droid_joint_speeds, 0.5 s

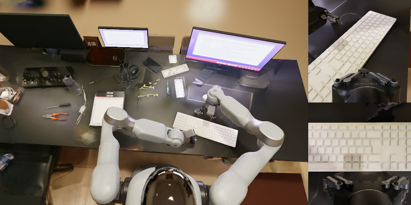R joints 12 45 -75 77 -11 42 -67, 453 -281 3, -19 6 -98, 28 96 0, 102. L joints 0 -79 80 -99 -87 27 -29, 326 -244 16, 20 -61 -77, -95 -32 0, 0. Camera 59 35 1282, 37 2 -93, 5 -100 -1

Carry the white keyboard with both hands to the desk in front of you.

[0.00, 0.01, -0.02, -0.01, 0.03, 0.02, 0.00, 0.00, -0.03, -0.01, 0.02, 0.01, -0.02, -0.03, -0.02, 1.00]
